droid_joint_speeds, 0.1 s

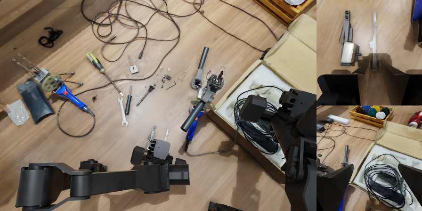R joints 1 69 73 -45 0 1, 345 -227 283, 75 0 -66, -1 -100 -1, 86. L joints -71 86 39 -35 -19 -72, 131 20 14, 36 -1 -93, 2 -100 2, 19. Camera 116 24 778, 25 8 -96, 30 -95 0

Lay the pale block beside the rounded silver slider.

[0.00, 0.00, 0.00, 0.00, 0.00, 0.00, 0.00, 0.00, -0.13, 0.09, -0.22, 0.00, 0.01, 0.78]
